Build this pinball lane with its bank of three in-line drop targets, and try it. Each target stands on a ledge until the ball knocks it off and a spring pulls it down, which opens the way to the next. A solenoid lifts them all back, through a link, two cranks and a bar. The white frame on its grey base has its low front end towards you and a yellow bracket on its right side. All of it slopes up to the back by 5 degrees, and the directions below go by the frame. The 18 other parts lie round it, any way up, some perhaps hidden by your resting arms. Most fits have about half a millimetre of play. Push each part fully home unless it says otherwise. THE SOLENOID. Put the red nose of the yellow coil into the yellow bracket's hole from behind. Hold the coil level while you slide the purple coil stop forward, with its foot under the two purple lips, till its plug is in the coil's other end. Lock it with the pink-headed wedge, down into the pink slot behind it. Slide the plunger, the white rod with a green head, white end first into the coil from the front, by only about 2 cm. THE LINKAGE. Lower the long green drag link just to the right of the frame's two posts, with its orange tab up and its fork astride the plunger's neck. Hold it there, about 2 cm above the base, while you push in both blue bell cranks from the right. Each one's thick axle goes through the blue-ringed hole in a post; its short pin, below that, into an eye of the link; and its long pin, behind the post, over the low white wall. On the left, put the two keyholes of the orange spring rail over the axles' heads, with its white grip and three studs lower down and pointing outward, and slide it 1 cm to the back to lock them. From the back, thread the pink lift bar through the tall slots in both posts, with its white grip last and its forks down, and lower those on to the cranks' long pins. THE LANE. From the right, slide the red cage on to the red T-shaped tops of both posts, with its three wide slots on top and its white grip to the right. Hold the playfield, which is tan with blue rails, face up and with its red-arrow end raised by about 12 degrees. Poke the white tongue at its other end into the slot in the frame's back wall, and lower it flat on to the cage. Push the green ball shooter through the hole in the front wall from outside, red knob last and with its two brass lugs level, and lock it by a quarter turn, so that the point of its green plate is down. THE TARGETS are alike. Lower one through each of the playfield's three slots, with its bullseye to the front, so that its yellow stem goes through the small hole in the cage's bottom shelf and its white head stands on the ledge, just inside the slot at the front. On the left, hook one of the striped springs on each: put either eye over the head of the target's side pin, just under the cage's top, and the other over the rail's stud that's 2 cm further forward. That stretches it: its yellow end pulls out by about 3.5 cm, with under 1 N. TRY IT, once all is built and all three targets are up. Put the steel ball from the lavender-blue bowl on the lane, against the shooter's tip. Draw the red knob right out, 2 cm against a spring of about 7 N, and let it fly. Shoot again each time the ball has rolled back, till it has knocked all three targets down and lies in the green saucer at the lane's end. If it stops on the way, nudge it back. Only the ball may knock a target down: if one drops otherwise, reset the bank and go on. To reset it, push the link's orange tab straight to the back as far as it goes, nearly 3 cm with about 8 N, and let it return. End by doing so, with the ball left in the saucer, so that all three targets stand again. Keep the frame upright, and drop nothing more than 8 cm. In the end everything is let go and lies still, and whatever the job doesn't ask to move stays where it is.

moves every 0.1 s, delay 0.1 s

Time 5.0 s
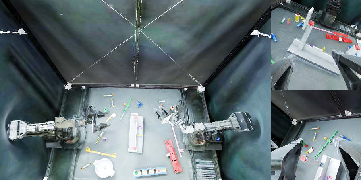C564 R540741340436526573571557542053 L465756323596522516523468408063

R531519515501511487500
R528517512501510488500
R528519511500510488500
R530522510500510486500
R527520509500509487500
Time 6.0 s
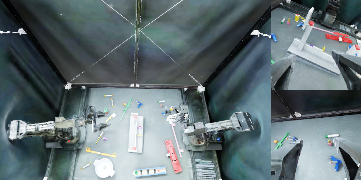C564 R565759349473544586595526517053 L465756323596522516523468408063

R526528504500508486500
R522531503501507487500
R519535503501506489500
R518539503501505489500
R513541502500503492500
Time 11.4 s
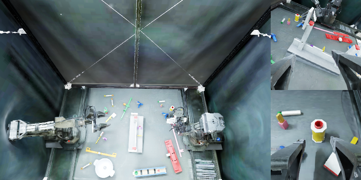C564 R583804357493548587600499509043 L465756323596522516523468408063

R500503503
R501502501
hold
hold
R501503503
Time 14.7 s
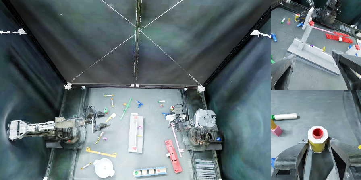C564 R583809364494549587600499508027 L465756323596522516523468408063

R500500500500500499476
R499499500500499499476
R500499500500500500476
hold
hold
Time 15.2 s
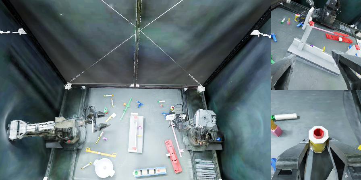C564 R583809364494549587600499507025 L465756323596522516523468408063

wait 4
R500494500
R500488500
R499481500
R499476500500500500490
R485480496498494503490
R470486493496489506490
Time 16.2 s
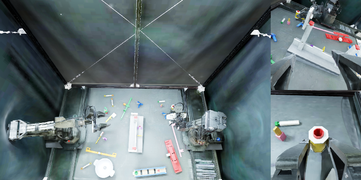C564 R582801364493549587600499509025 L465756323596522516523468408063

R470493493496489506490
R466496491496487506490
R461497488496485506490
R465498489497487505490
R464497486497486505490
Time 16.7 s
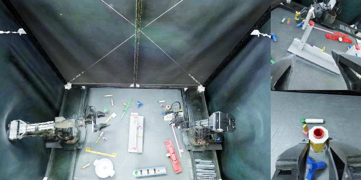C564 R570798360474553581596508526025 L465756323596522516523468408063

R461496484496485506490
R467496486496487505490
R467495483496486504490
R465494480496485504490
R467494481497486504490
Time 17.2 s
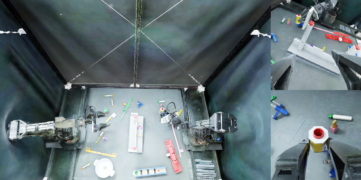C564 R556797354456555571589516543025 L465756323596522516523468408063

R467493479497485504490
R466492475496483504490
R469492477497485503490
R470491475497484502490
R469490471497482502490
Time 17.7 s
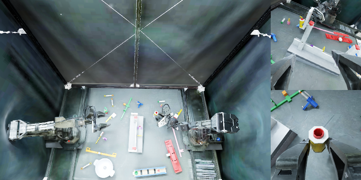C564 R544795344440556557577522561025 L465756323596523516523468408063

R474491475497485502490
R475490472498484502490
R474488469498482501490
R478490473498484501490
R481489471499483500490
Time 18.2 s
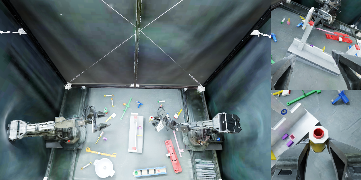C564 R534791332428557538560525576025 L465756323596523516523468408063

R481488467499481499490
R484490474500485499490
R486490472500484498490
R487489468501482497490
R489487463502478496490
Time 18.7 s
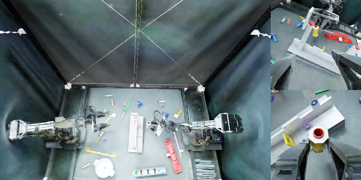C564 R529788320423560520541524588025 L465756323596523516523468408063

R492488463503477495490
R496491468505478494490
R498492471507479493490
R501495476509480491490
R503496479511481491490
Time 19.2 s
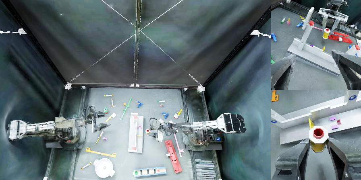C564 R529786306426568499513516598026 L465756323596523516523468408063

R505498485513482490490
R506500489513483490490
R506501495514484490490
R506502498515485490490
R505503503516487490490
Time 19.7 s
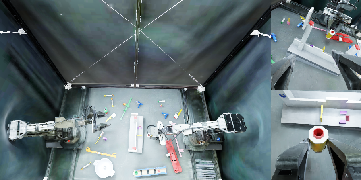C564 R534787302439579496489497599026 L465756323596523516523468408063

R504504505517488490490
R503506509518489491490
R501506510518489491490
R498505512518489492490
R498505513519490492490
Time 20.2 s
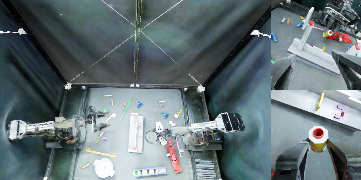C564 R537790306451587508469474591026 L465756323596523516523468408063

R495505513519490493490
R493505513519490493490
R491505513519490494490
R490506513519490494490
R487506511519489495490
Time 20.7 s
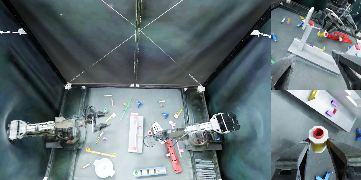C564 R537793313458587527452454574026 L465756323596523516523468408063

R485505510519488495490
R484504508519488496490
R482502506519488497490
R480502505519487497490
R478501503519486498490
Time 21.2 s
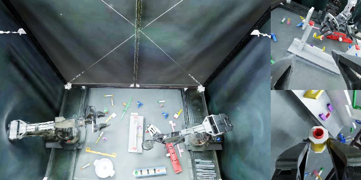C564 R531796318457579545435439545026 L465756323596523516523468408063

R477499501519486499490
R476499499519486499490
R483498498512491500490
R485498496510492501490
R485498496509493501490
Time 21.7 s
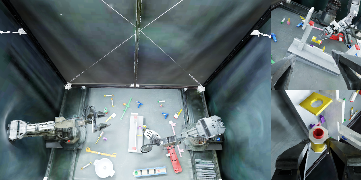C564 R524796319451569553428434520026 L465756323596523516523468408063

R485499495509493501490
R486498495507494501490
R488498496506495502490
R489497496506495502490
R492498497505496501490
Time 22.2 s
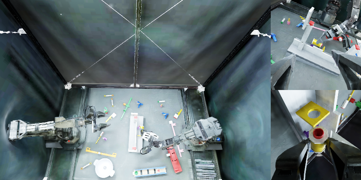C564 R519796318445563555426432504026 L465756323596523516523468408063

R491497495504496501490
R491497495504497502490
R492497496503497502490
R495498497
R496498498
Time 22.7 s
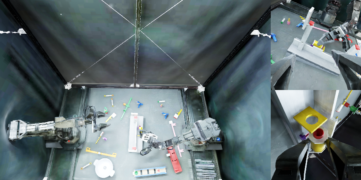C564 R517796317442560555426432497026 L465756323596523516523468408063

R497498499
R497498499
R498498498
R498498498
R498498499
R498498499
R498498499
R498498499
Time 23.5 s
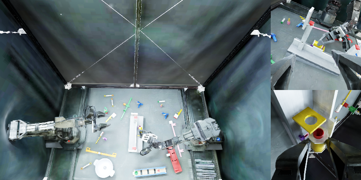C564 R517796317442560555427432497026 L465756323596523516523468408063

R498499498
hold
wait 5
R499502501
R499505502
R500507504
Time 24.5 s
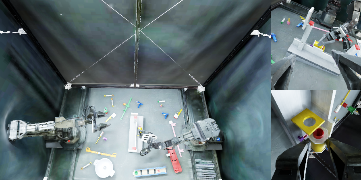C564 R516796316441559555428431497026 L465756323596523516523468408063

R500507505
R501508504
R502509505
R502508505
R503507503
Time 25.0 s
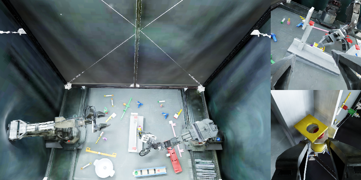C564 R515799316440559555428431496026 L465756323596523516523468408063

R503506501
R503505500
R503503501
R502502500
R502502500
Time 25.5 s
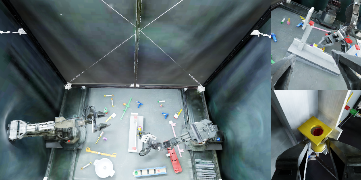C564 R515800316441559555428431496026 L465756323596523516523468408063

R502502500
R502501501
R502501501
R502501500
R502501501
R502501501
R502501500
R502501501
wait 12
R501501501499501500490
hold
R498499499
R498498500
R498498500
R498498500
R498498500
R498498500
R498498500
hold
R498498499
hold
R499500498
R499500497
R498500497
R498499495
R498499495
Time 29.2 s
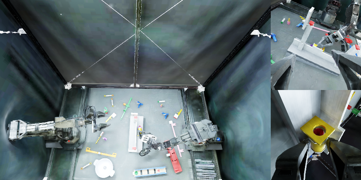C564 R516801316442560555427431498026 L465756323596523516523468408063

R498499495
R498500497
R498500496
R498500496
R498500496
R498500496
R498500496
R498500497
R498500499
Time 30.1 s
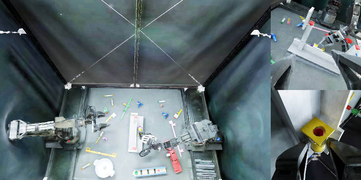C564 R516801315442560555427431498026 L465756323596523516523468408063

hold
hold
R499500499
R498499499
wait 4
R499500500500499500514
R499500500500499500505
hold
hold
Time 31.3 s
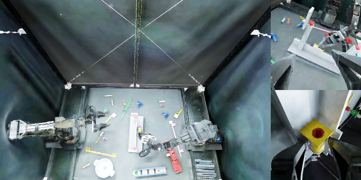C564 R515801314441560555428431498032 L465756323596523516523468408063

hold
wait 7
R504497497
R507494494
R512489490
R516485486
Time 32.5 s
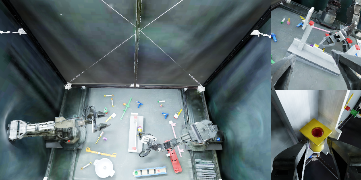C564 R517799313442560555428431498030 L465756323596523516523468408063

R518484485
R518485486
R513491492
R508496497
R505499500
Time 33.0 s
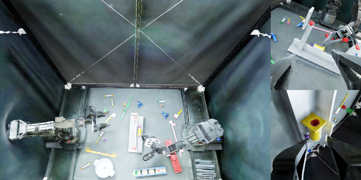C564 R521794308441560555428431498030 L465756323596523516523468408063

R504500500
R504500500
R504500500
R504500500
R504500500
R503500500
R503499500
R503499500
R503499500
R503499500
R503499500 L501504499497499503469
R503500500 L503508498495499505469
R502501499 L505513496491498509481
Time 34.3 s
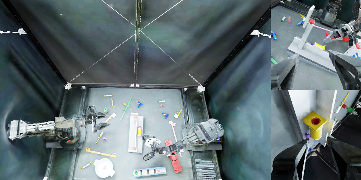C564 R522794309441560555428431498030 L465758323595527516525466409035

L506515495488497511500
L506518492487495514500
L505519490487495515500
L503520489489494516500
L501519488490494517500
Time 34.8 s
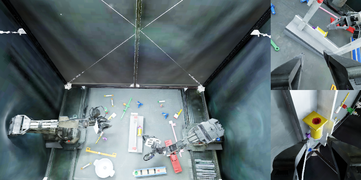C564 R522794308441560555428431498030 L466768319587548514538456419033

L498519487491494517500
L497518486491493517500
L494518484492492518500
L493517483493491519500
L489515483494491519500
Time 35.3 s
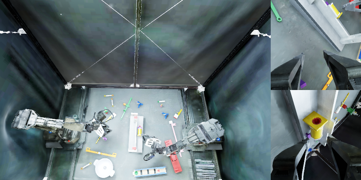C564 R522794308441560555428431498030 L463780312565575514561460432033

L488514483495490518500
L485512483497490519500
L483511482498490519500
L489505489499493512500
L490502491500494510500
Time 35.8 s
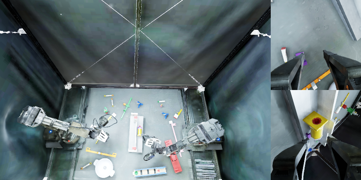C564 R522794308441560555428431498030 L456786305540590517578476443033

L489501491501494510500
L489502490501494510500
L494499494501496505500
L495498496501496504500
L495497495501496504500
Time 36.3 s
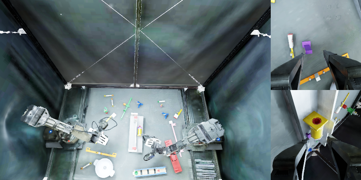C564 R522794308441560555428431498030 L451788301526594520585488448033

L495498495502497504500
L495498495501497504500
L498497498501498502500
L498496498501497502500
L496497497501497503500
